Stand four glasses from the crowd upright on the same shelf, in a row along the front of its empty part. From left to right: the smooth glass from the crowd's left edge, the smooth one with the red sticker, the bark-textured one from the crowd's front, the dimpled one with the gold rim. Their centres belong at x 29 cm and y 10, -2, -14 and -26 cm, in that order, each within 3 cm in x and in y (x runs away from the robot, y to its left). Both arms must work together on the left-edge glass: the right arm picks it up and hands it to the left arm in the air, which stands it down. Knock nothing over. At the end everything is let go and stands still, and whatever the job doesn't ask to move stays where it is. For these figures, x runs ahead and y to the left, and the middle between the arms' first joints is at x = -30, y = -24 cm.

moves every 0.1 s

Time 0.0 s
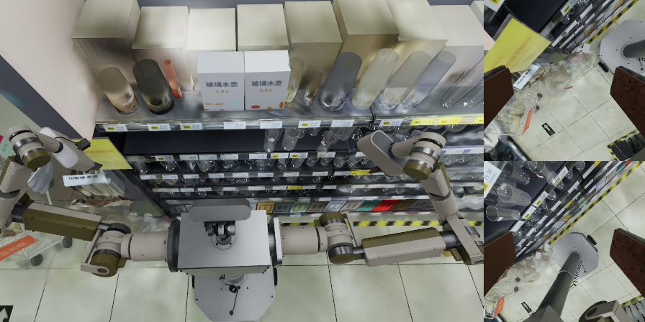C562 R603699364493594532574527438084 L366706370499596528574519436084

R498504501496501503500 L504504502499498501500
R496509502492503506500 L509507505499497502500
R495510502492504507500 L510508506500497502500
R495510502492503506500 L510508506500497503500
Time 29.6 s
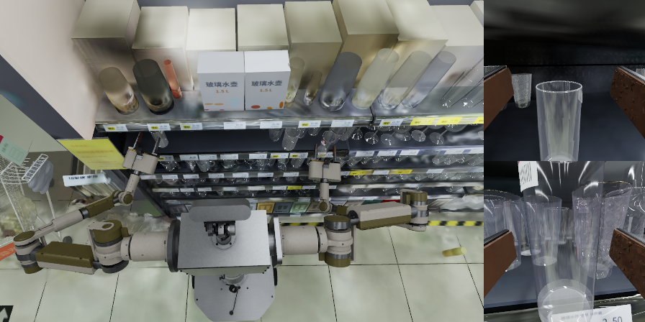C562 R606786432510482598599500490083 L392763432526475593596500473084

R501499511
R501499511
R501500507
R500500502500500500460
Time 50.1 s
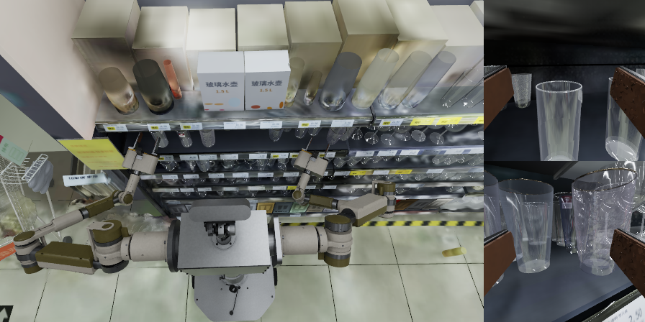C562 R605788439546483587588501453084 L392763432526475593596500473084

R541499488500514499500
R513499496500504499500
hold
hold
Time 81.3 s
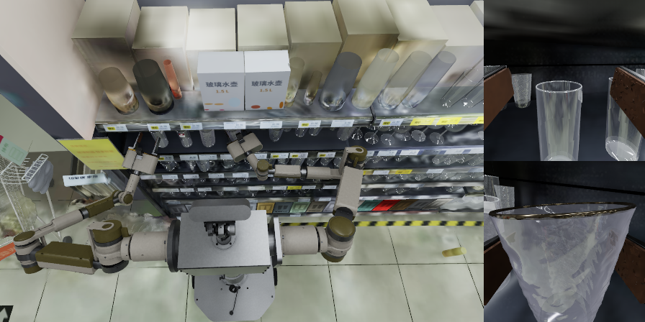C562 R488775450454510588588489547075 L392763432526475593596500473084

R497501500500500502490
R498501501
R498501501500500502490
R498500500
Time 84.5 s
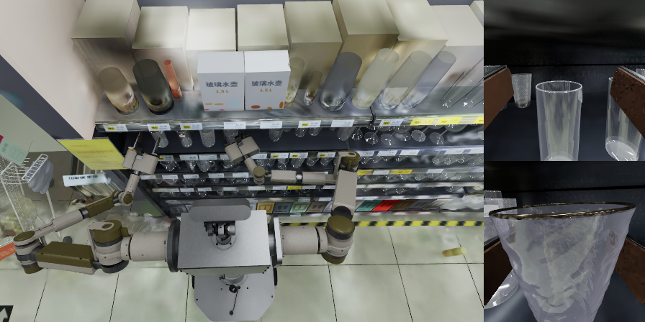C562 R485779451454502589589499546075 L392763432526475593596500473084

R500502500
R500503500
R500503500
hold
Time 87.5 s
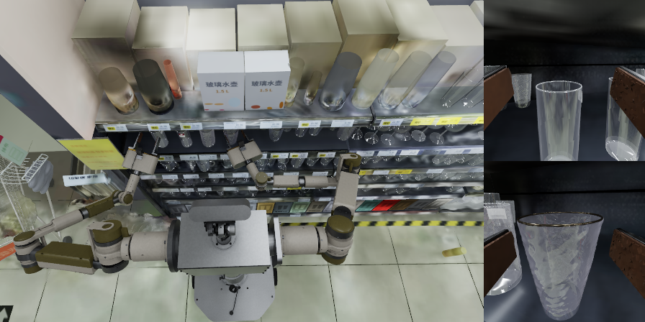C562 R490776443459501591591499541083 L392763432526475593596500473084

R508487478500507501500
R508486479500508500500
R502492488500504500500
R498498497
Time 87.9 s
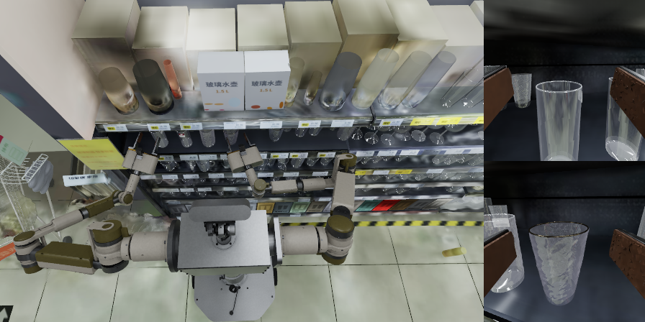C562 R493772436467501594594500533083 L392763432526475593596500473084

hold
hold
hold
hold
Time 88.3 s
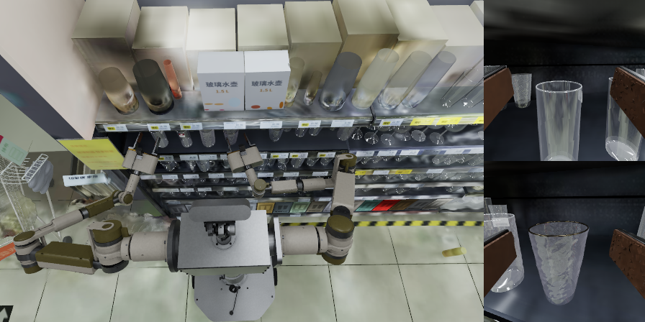C562 R493772436467501594594500533083 L392763432526475593596500473084

hold
hold
hold
hold
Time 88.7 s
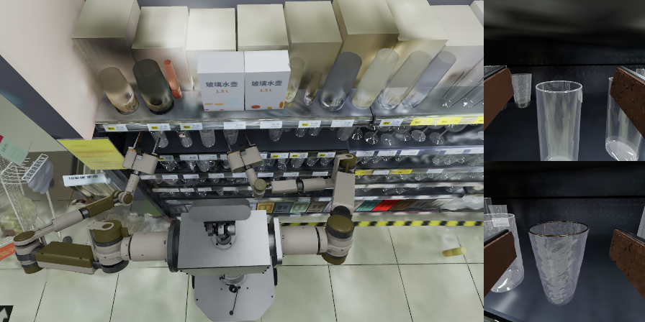C562 R493772436467501594594500533083 L392763432526475593596500473084

hold
hold
hold
hold
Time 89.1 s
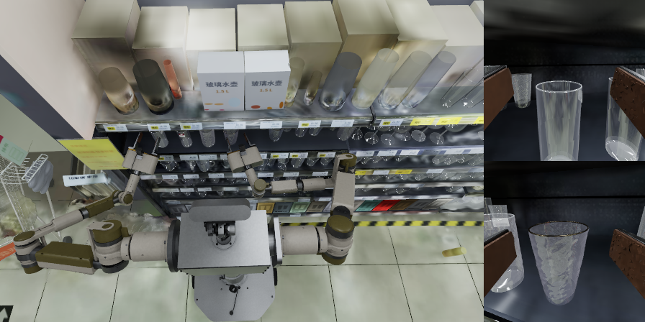C562 R493772436467501594594500533083 L392763432526475593596500473084

done
